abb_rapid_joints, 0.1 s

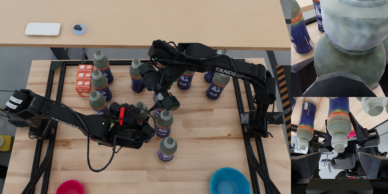R joints -15 108 115 -61 -31 -34, 34 12 295, -37 62 -69, -87 -50 1, 78. L joints -15 100 77 -36 -52 -54, 23 33 189, 67 -50 -54, -60 -80 0, 64. Camera -293 4 1018, 42 1 -91, -1 -100 -1
T_ROB_R: MoveAbsJ [-14.9,107.8,115.1,-60.8,-30.9,-34.3], vmax, fine, tool0;
T_ROB_R: g_MoveTo 78.4;
T_ROB_L: MoveAbsJ [-15.0,100.5,76.7,-36.1,-51.9,-54.0], vmax, fine, tool0;
T_ROB_L: g_MoveTo 63.7;

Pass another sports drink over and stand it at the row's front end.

T_ROB_R: MoveAbsJ [-15.1,107.9,115.3,-61.3,-30.9,-34.6], vmax, fine, tool0;
T_ROB_R: g_MoveTo 79.6;
T_ROB_L: g_MoveTo 23.1;
